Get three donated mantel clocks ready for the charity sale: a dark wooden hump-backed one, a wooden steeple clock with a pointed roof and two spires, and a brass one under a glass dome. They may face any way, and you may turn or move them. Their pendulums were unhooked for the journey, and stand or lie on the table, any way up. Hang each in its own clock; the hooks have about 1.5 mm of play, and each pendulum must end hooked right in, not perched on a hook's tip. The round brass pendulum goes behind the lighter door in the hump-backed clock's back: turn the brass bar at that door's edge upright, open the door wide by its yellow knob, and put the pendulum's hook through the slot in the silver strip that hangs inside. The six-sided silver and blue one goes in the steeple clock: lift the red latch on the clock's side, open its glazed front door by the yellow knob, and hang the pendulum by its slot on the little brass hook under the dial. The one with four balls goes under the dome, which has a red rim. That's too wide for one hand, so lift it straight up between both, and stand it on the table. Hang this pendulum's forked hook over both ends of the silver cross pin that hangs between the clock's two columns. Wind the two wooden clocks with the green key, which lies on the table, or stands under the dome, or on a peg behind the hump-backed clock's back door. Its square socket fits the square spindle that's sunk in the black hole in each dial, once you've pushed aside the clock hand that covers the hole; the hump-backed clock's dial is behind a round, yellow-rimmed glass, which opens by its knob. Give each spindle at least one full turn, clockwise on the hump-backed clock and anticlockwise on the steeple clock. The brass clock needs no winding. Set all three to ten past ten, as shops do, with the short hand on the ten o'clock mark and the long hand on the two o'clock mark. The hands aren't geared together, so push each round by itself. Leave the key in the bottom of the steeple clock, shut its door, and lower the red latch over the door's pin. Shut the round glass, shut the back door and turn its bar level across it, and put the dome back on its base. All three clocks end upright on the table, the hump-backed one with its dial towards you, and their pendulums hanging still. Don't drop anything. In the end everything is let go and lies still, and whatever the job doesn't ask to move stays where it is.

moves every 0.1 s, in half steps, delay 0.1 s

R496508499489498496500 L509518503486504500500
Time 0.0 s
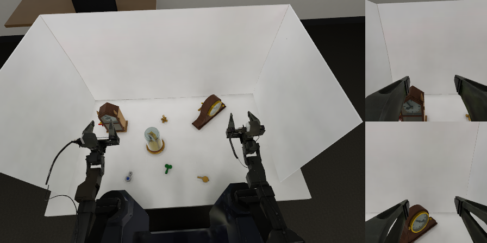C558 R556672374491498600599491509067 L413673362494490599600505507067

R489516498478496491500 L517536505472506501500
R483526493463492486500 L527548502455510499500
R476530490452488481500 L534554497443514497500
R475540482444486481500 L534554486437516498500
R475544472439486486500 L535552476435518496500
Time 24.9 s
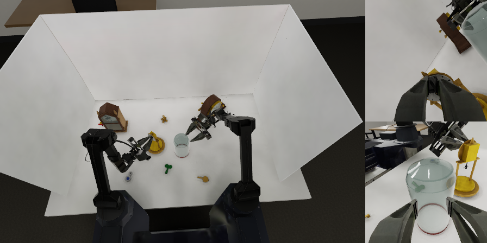C558 R501739373421525444442498581041 L452736376564498577551575458007

L506520489519500531500
L504518489504500512500
L501516492
L501516492
L499514494
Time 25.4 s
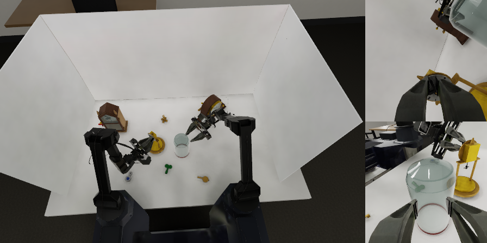C558 R501739373421525444442498581041 L453737376565499576537588470007

L499510494
L499510494
L499506494
L497504496
hold
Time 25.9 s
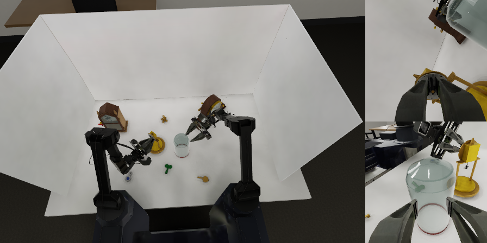C558 R501739373421525444442498581041 L453738375565500576537587469007

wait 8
L500500500500500500506
L500500502500500500506
hold
hold
hold
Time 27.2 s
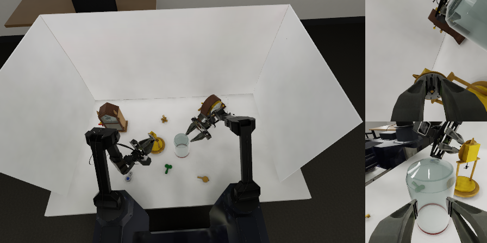C558 R501739373421525444442498581041 L453738375565500576537587468012

hold
L491500491
L483498481
L472502474
L467504473
L465510483
L467514495500498500500
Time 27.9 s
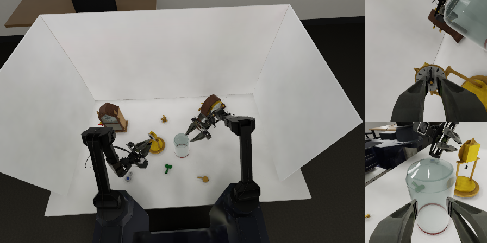C558 R501739373421525444442498581041 L449739371565500576537587468012

L470514501
L482508503
L485506505
L487506504502498502500
L483508505
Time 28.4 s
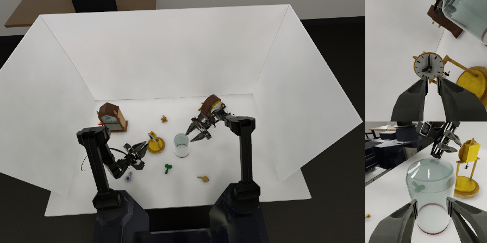C558 R501739373421525444442498581041 L444741371565501576537587468012

L483506505
L483506505
L485506505
L490506504
L494504503
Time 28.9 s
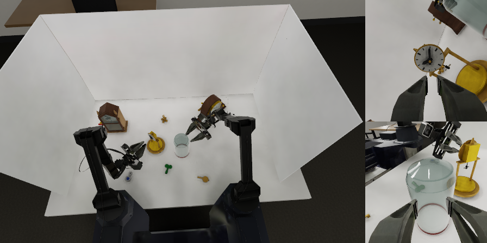C558 R501739373421525444442498581041 L441743371564501577537587468012

L496502503
L496500503
L496500503
L496498503
hold
hold
